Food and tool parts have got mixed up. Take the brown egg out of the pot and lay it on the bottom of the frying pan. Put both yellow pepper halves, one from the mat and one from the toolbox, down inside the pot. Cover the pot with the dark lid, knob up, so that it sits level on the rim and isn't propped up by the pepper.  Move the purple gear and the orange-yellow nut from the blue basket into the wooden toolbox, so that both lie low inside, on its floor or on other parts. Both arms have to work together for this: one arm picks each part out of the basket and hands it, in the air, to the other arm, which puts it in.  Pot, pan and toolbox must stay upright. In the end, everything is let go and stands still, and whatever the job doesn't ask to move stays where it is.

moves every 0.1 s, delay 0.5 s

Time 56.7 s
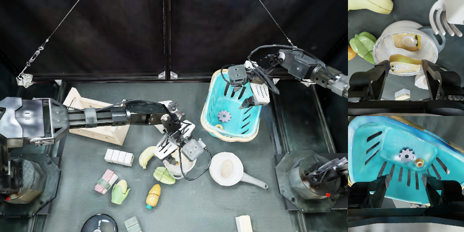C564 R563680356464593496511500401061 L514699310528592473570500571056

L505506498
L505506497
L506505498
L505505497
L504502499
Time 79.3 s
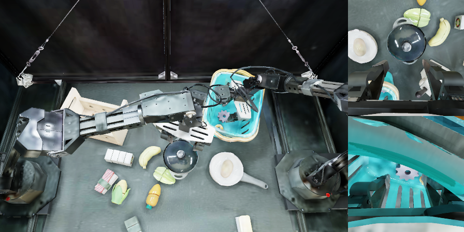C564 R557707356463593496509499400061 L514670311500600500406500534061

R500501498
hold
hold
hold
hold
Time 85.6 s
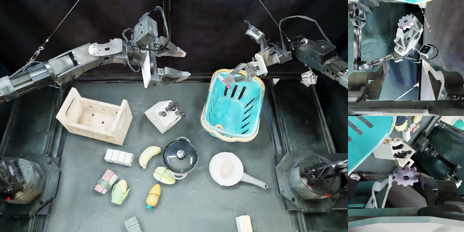C564 R543648354409538483478422442051 L516624350596527512488501599061

R487477501487513513490 L500504502
R489480502487513514490 L500503502
R490483501487513514490 L500503500
R492485501486513513490 L500503500
R493487501486513513490
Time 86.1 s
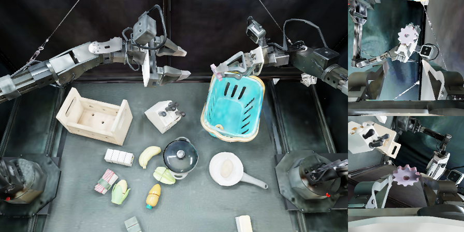C564 R535637354402518495484407466051 L516624350596525510489502599061

R494490501486513513490
R491493501489511511490
R489494501492508508490
R490494500495506506490
R493495500497504504490
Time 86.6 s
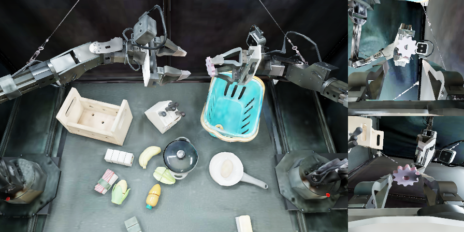C564 R531631354401501513498401489051 L516625351596525510489503599061

R493496500499502502490
R493496501
R492497500
R490495500
R492494501
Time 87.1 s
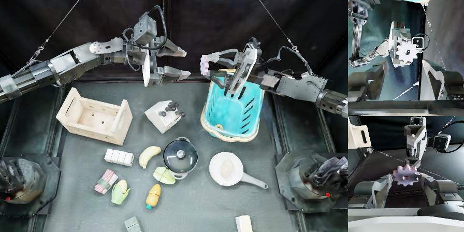C564 R526629354404491527511401506051 L516625351596525510489503599061

R495493501503500501490
R498493503503500501490
R498493502503500501490
R498494502
R498494502
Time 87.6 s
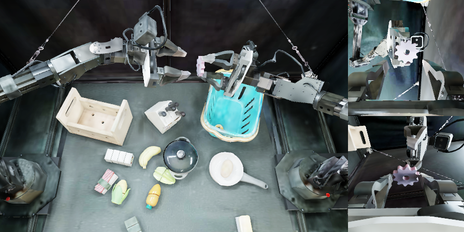C564 R524629354404491528511401508051 L516625351596525510489503599061

R499495502
R499497501
hold
hold
hold
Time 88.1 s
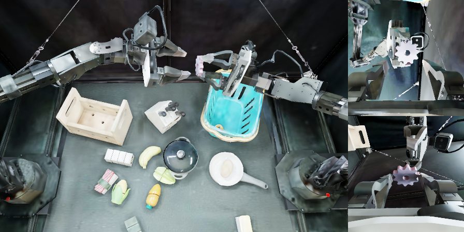C564 R523629354405491529512401507051 L516625351596525510489503599061

hold
hold
hold
hold
hold
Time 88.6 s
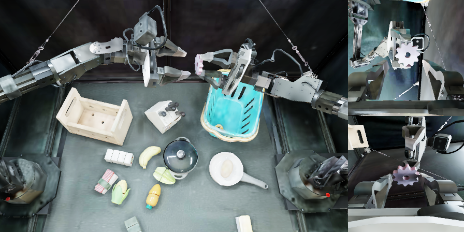C564 R523628354405490528512401506051 L517625351596525510489503599061

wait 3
L503500500
L506500500
L508500502
L510498501501499500500
L509496499
L510496498
L511495498
L510496498
L510496498
L511496497
L510496498
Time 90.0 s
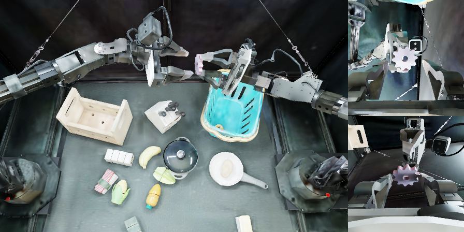C564 R523628354405490528513401506051 L519627352596527511488502599061

L510496497
L510495498
L510496498
L507494498
L505494497
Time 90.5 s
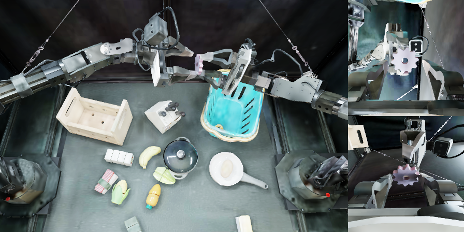C564 R523628354405490528513401506051 L522627353596527511488502599061

L504494496
L503494497
L503496496
L503496497
L501496499500500499460
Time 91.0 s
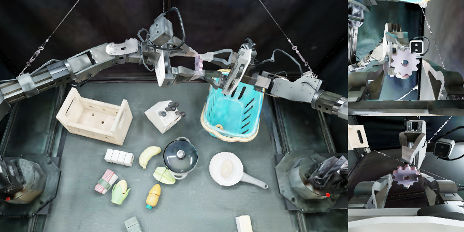C564 R523628354405490528513401506051 L524628353596527511488502599061

L500498500500500499460
L500499500500500500460
L501499499500500500460
L500500500500500500460
hold
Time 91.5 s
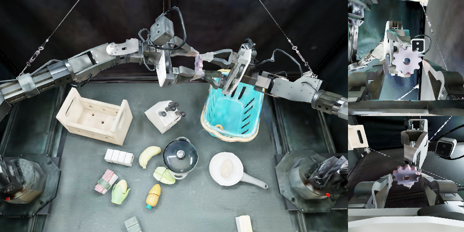C564 R523628354405489528513401506051 L525626352596526511488502599057

hold
hold
hold
R501500501500500500514
R501500501500500500511
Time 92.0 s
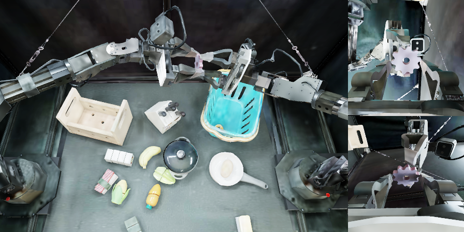C564 R523627354405489528513401506051 L525626352596526511488502599052

R500500500500500500508
hold
R500498499
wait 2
R508501502 L491500501
R515501501 L483497499
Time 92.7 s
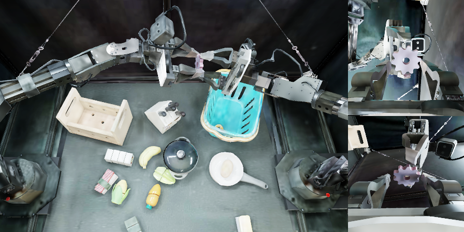C564 R523628354405489528512401505061 L525626352596526511488502599052

R517502501504497497487 L476499500497496506490
R515504499509493494487 L473499500495492511490
R511505497513489493493 L468507502495490516490
R509504498514487492500 L464512502496490517490
R508506499513488492500 L462518500496490517490
R507505500513489493500 L461522499496491516490
R506505499510491494500 L466519499497493513490
R505506499509492495500 L467522499497494512490
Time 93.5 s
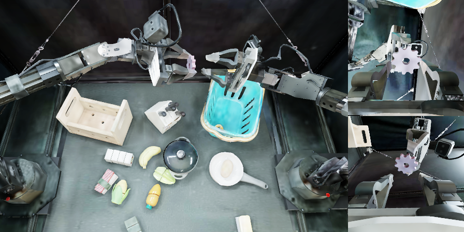C564 R527628354403492522508400498049 L519626351593534515481508598052

R505506499510492495500 L465525500497494512490
R505506500510492495500 L462528501496493512490
R504504500507495496500 L471520502497495508490
R505505500507494496500 L471521503497494509490
R506507499509492495500 L467524503495492511490
